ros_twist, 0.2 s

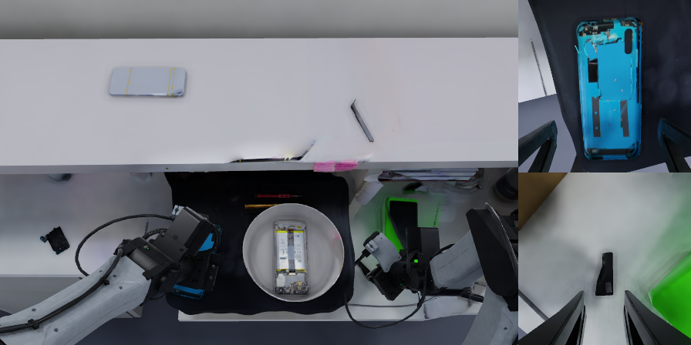R 269 -263 -108, 31 28 -91, 66 -76 -1, 36. L 245 162 50, 32 -7 -94, -22 -97 -1, 90. Camera 5 42 856, 49 -3 -87, -1 -100 3

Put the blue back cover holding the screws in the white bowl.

right_twist: {linear: {x: 0.000, y: 0.000, z: 0.000}, angular: {x: 0.00, y: 0.00, z: 0.00}}
right_gripper: {position: 0.037}
left_twist: {linear: {x: 0.000, y: 0.000, z: 0.000}, angular: {x: 0.00, y: 0.00, z: 0.00}}
left_gripper: {position: 0.091}
